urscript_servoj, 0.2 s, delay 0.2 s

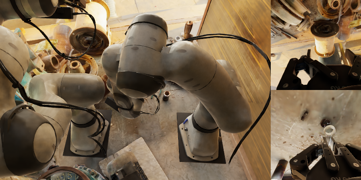R joints 96 43 -23 -144 5 179 108, 205 85 35, 25 -14 -96, 55 84 2, 14. L joints 1 -64 8 -161 5 127 7, 350 313 541, 48 0 -88, 1 100 1, 88. Camera -318 0 1049, 50 5 -86, 5 -100 -3
servoj([1.6828, 0.7442, -0.4033, -2.5124, 0.0799, 3.1252, 1.8897]) # right
rq_move(215) # right
servoj([0.0240, -1.1127, 0.1332, -2.8179, 0.0835, 2.2080, 0.1170]) # left
rq_move(0) # left

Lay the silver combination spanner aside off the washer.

servoj([1.6567, 0.7741, -0.3975, -2.6312, 0.0203, 3.3186, 1.8063]) # right
rq_move(254) # right
